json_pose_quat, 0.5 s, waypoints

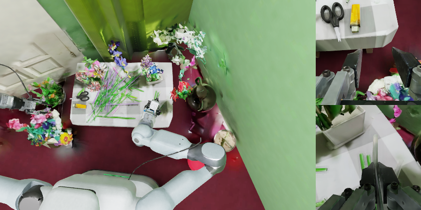R 504 -186 69, 72 -17 -67, -23 -97 0, 6. L 375 399 112, 0 -67 -74, -100 0 0, 39. Camera 267 -216 1441, 15 2 -99, 11 -99 0
{"right": {"position": [0.504, -0.186, 0.069], "rotation": [0.048, 0.907, -0.107, 0.404], "gripper": 0.006}, "left": {"position": [0.375, 0.399, 0.112], "rotation": [0.252, 0.659, -0.662, 0.253], "gripper": 0.039}}

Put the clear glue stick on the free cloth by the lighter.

{"right": {"position": [0.437, -0.043, 0.089], "rotation": [-0.068, 0.901, 0.148, 0.402], "gripper": 0.000}, "left": {"position": [0.374, 0.398, 0.111], "rotation": [0.252, 0.660, -0.661, 0.253], "gripper": 0.040}}
